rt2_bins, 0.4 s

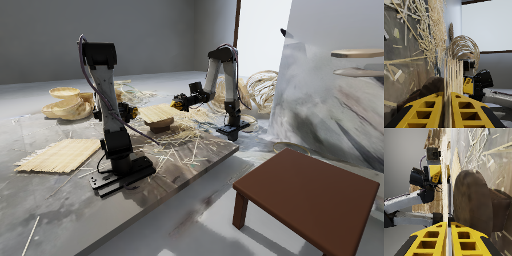R 259 -76 189, 17 98 -13, 2 -13 -99, 3. L 316 115 186, 34 -92 -19, -3 -21 98, 6. Camera -520 437 458, 70 -59 -40, -65 -76 0

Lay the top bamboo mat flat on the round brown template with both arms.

0 126 126 121 128 128 126 255 126 126 121 128 128 126 255
